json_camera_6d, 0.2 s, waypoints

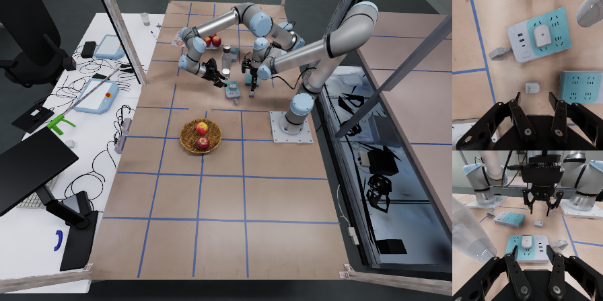R -6 -465 1314, 79 17 59, 17 87 -47, 68. L 183 -440 1335, -3 49 87, 12 -86 49, 68. Camera 1024, 4 -49 -87
{"right": {"position": [-0.006, -0.465, 1.314], "rotation": [0.593, -0.470, -0.654, 0.169, 0.867, -0.469], "gripper": 0.068}, "left": {"position": [0.183, -0.440, 1.335], "rotation": [-0.992, -0.119, 0.029, 0.118, -0.864, 0.489], "gripper": 0.068}}

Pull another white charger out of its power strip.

{"right": {"position": [-0.006, -0.465, 1.314], "rotation": [0.592, -0.471, -0.654, 0.170, 0.866, -0.470], "gripper": 0.068}, "left": {"position": [0.183, -0.442, 1.332], "rotation": [-0.993, -0.119, 0.027, 0.117, -0.865, 0.489], "gripper": 0.068}}
